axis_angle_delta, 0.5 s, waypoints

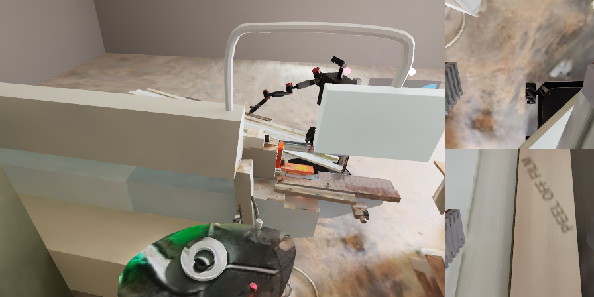R 625 -550 102, 50 -43 -75, -65 -76 0, 70. L 391 401 230, 29 -1 -96, 0 -100 1, 70. Camera 1347 2086 1412, -13 -83 -55, -99 16 0

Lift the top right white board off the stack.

right position: 0.7 -2.0 -1.8; rotation: -0.31 -0.31 -0.90 1.6
left position: 0.0 0.0 0.0
